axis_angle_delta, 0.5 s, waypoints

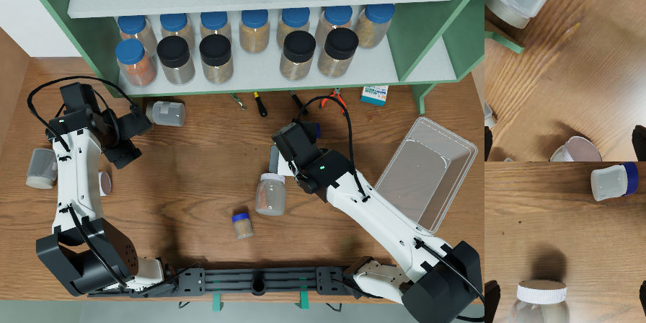R 306 -92 180, 52 0 -86, -7 -100 -4, 92. L 352 353 194, 33 0 -94, -79 -55 -28, 91. Camera 22 34 916, 35 1 -94, -1 -100 -2

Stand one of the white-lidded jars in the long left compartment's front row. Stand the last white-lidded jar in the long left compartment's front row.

right position: -6.0 5.0 -4.0; rotation: 0.04 0.99 -0.11 28.1; gripper: 9.2
left position: -4.6 10.2 -4.8; rotation: 0.41 0.74 -0.53 39.7; gripper: 9.2
